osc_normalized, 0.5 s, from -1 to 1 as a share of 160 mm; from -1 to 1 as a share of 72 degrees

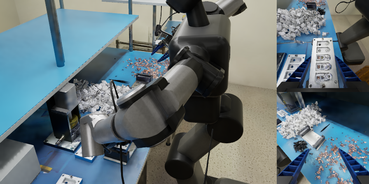R 259 -414 139, 62 44 -65, 58 -82 -1, 101. L 235 214 64, -8 -77 -64, -100 6 6, 79. Camera -49 917 755, 26 -81 -54, -95 -30 0

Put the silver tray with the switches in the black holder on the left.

[0.000, 0.000, 0.000, 0.000, 0.000, 0.000, -0.99, 0.006, 0.013, -0.011, 0.017, 0.003, -0.006, 0.25]
